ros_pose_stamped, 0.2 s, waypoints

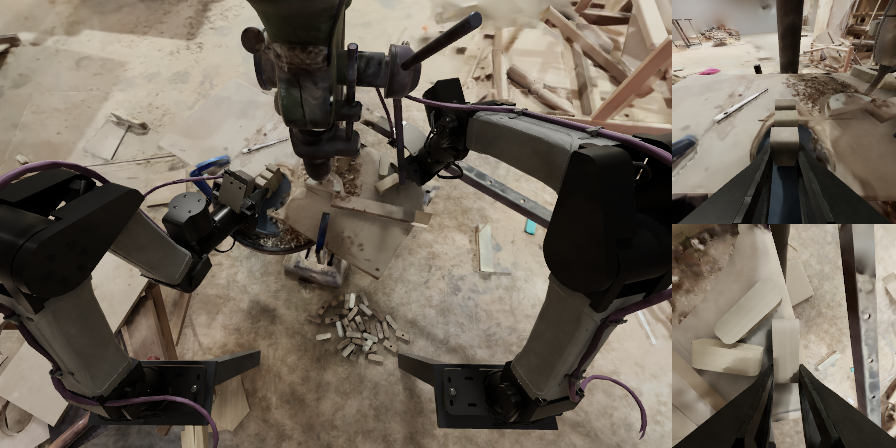R 444 -192 19, 20 16 -97, 67 -74 2, 24. L 391 155 28, 81 -49 -34, -52 -86 -1, 22. Camera 96 -15 612, 35 0 -94, 1 -100 1
right_pose: {position: {x: 0.4441, y: -0.1917, z: 0.0194}, orientation: {x: -0.924, y: -0.360, z: -0.122, w: 0.039}}
right_gripper: {position: 0.0239}
left_pose: {position: {x: 0.3914, y: 0.1546, z: 0.0277}, orientation: {x: 0.787, y: -0.222, z: 0.555, w: 0.152}}
left_gripper: {position: 0.0225}

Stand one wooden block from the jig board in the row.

right_pose: {position: {x: 0.4433, y: -0.1915, z: 0.0196}, orientation: {x: -0.925, y: -0.359, z: -0.116, w: 0.038}}
right_gripper: {position: 0.0230}
left_pose: {position: {x: 0.3899, y: 0.1537, z: 0.0251}, orientation: {x: 0.788, y: -0.221, z: 0.555, w: 0.152}}
left_gripper: {position: 0.0113}
